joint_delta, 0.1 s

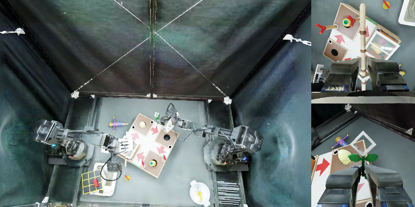R joints -27 -7 44 -19 -7 39, 186 -61 160, 34 79 -51, 79 -54 -30, 4. L joints -10 -6 -12 5 94 76, -37 109 337, 4 -25 -97, -6 97 -25, 5. Camera -220 -21 1244, 43 -1 -90, 3 -100 3

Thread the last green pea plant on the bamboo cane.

R543467527468345420496 L500502500603505216495
